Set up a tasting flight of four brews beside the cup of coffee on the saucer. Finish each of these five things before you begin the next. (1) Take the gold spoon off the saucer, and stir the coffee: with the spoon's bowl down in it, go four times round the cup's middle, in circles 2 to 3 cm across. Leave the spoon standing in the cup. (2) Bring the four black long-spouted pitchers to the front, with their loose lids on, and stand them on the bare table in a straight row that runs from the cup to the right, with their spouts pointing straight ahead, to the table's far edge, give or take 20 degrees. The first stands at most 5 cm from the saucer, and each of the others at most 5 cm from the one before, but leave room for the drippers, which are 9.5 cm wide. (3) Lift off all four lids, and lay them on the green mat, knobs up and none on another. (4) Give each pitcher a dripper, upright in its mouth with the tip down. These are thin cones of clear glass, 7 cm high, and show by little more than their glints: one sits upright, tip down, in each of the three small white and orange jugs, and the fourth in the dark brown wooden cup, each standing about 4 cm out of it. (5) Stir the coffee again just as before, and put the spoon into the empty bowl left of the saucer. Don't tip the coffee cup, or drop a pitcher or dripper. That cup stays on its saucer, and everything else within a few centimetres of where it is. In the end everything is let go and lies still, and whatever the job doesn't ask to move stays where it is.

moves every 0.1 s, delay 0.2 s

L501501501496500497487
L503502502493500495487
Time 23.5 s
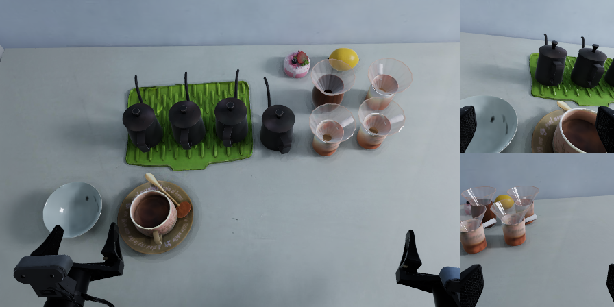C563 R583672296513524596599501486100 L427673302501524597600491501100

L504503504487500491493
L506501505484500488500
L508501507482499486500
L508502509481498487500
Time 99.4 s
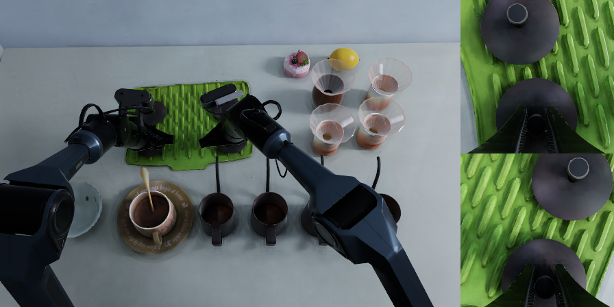C563 R489707368484592535591500542015 L441707366506591542599500487016

R494498503502499502490
R494498503502499502490
R494498503502499502490
R494498503502500502490
R494498503502500502490
R495498503
R496498502
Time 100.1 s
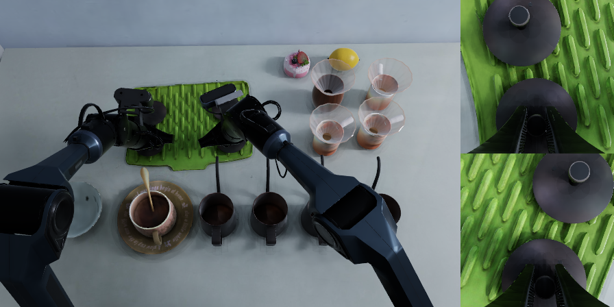C563 R489707369483592536591500542015 L441707366506591542599500487016

R497498501
R498498500
R499498500
R499498500
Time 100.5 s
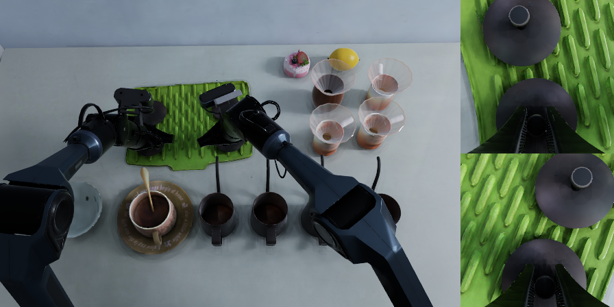C563 R488707369482591537591501542015 L441707366506591542599500487016

R499498499
R499498499
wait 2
R502499501
R502499501
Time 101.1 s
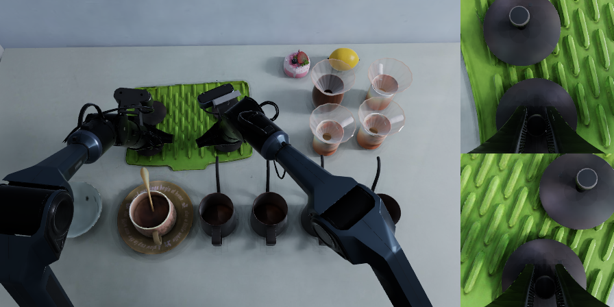C563 R487707369482591537591501542015 L441707366506591542599500487016

R502499501500500500514 L500500500500500500526
R501499500500500500513 L500501500500500500526
R501499500500500500510 L500500500500500500520
hold
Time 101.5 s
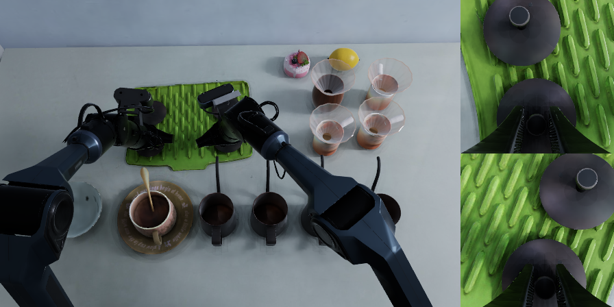C563 R487707369482591537591501542027 L441706366506591542599500487038

hold
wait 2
R502492498 L500492497
R503484496 L500484494
R509474494 L501474487498498500500
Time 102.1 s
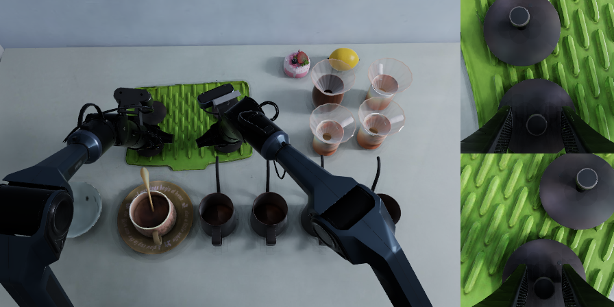C563 R487707369482591537591501542027 L441706366506591542599500487041

R515468492499501501500 L502469481497496499500
R523469493498503502500 L503470473495493499500
R530471496498504503500 L507472468494492499500
R534474498497505504500 L508476464492490500500
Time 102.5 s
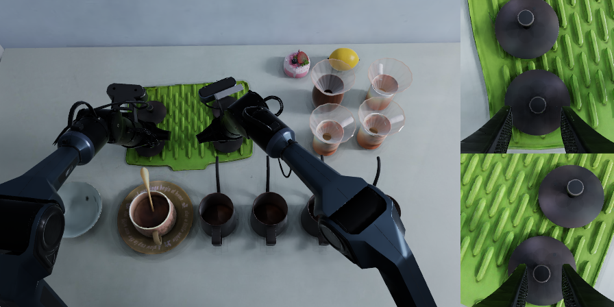C563 R491695367480590539591503541027 L440695360504591540600499492041

R534475500498505505500 L508477462492489500500
R533476501499504506500 L508478462491489500500
R532476501499504506500 L508478462491489499500
R534478502499504506500 L508478462492489499500
